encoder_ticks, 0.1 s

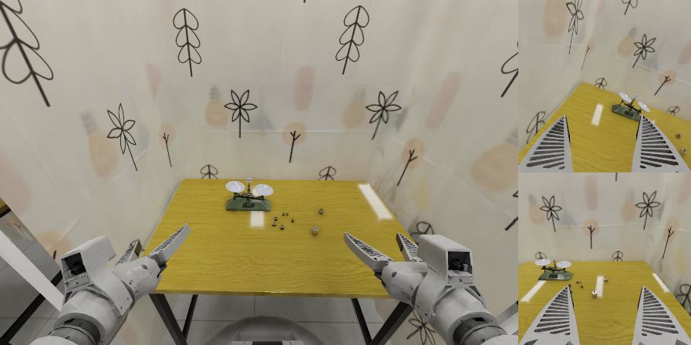R joints -142 4 8 -166 5 -24 7, 222 -251 237, 94 2 -34, 1 -100 -3, 118. L joints 140 -17 -9 -168 -18 31 -10, 222 257 240, 94 0 -34, 12 -94 33, 119. Base. Camera -116 25 643, 84 0 -54, 0 -100 0
430,2099,2136,156,2110,1772,2127,118,3643,1849,1947,141,1845,2398,1929,119,0,0,2048

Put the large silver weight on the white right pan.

430,2099,2136,156,2110,1772,2127,118,3643,1849,1947,141,1845,2398,1929,119,9,5,2049
